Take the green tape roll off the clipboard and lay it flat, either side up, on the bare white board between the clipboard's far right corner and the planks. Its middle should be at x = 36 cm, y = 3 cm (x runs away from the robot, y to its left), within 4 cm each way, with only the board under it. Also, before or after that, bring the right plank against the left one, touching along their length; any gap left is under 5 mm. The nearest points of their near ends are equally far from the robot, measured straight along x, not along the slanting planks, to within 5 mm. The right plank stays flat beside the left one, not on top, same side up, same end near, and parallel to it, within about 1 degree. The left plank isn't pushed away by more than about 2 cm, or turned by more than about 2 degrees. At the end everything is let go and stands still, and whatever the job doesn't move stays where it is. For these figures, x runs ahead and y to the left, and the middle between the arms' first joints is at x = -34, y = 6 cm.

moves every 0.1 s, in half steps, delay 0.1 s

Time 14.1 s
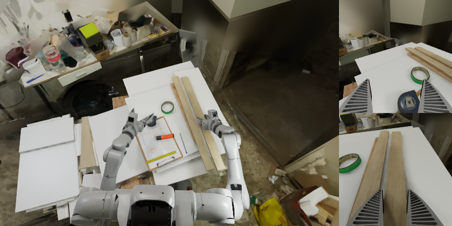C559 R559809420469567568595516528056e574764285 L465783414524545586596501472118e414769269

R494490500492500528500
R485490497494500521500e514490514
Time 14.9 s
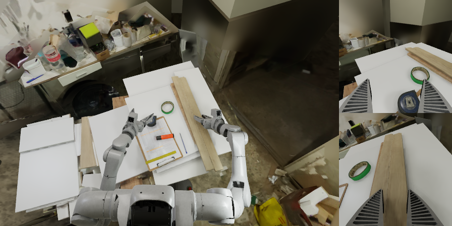C559 R554807419459564565591531527056e576763287 L465783414524545586596501472118e414769269

R497502497
R497502497
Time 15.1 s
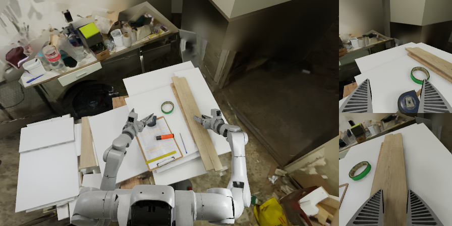C559 R554807419459564565591531527056e576763287 L465783414524545586596501472118e414769269

R497502497
R497502497
R497502497
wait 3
R513484502503500500500
R526468506504500502500
R539438496510500502522
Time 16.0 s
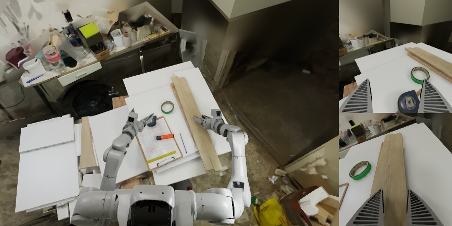C559 R557803419458562566591531528060e577763286 L465783414524545586596501472118e414769269

R542420485514500504522
R529426457514500504536
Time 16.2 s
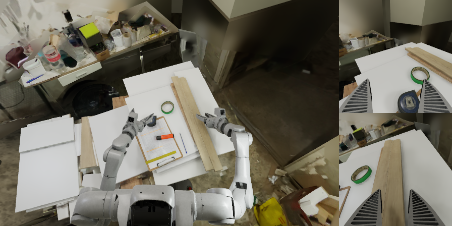C559 R561795417458558570591531529081e580762283 L465783414524545586596501472118e414769269

R521436438514500504526
R507456428511498504531e524500411
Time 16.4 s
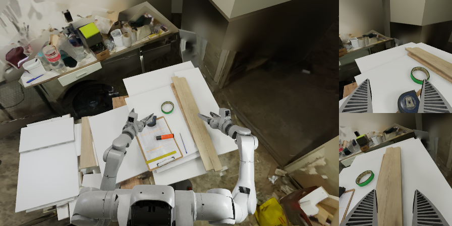C559 R563789412457555572590531530098e581763278 L465783414524545586596501472118e414769269

R502470431508498504520e522496411
R513484450507502499513
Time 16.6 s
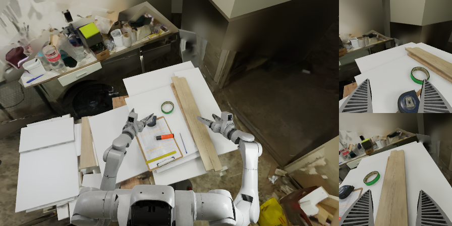C559 R562786405455552573589532532115e583763270 L465783414524545586596501472118e414769269

R508490467504502499505
R506492485
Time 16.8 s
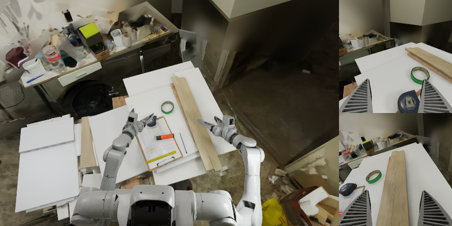C559 R563785401456551574589531532118e583762265 L465783414524545586596501472118e414769269

R506492498
R505494503
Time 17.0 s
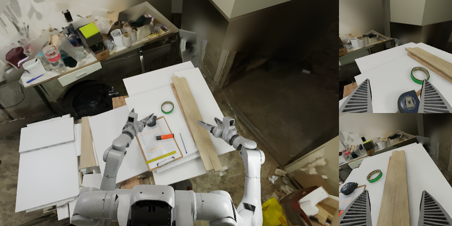C559 R563785401456551574589531532118e583762264 L465783414524545586596501472118e414769269

R505494503
R505494503
R504494502
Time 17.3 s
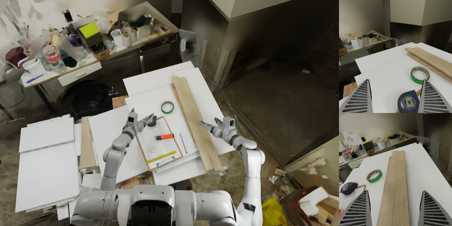C559 R563785401456551574590531532118e583762264 L465783414524545586596501472118e414769269

R501496502
hold
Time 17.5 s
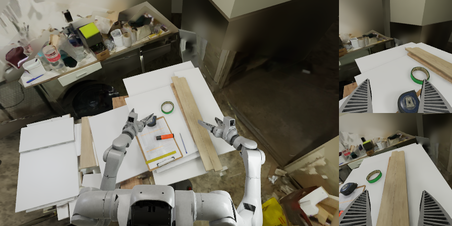C559 R563785401456551574590531532118e583762264 L465783414524545586596501472118e414769269

hold
hold
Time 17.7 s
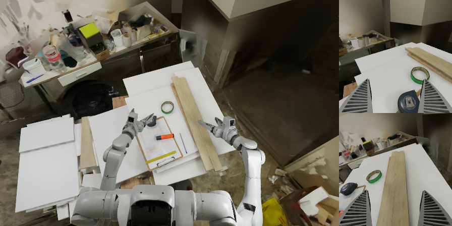C559 R563784401456551574590531532118e583762264 L465783414524545586596501472118e414769269

hold
hold
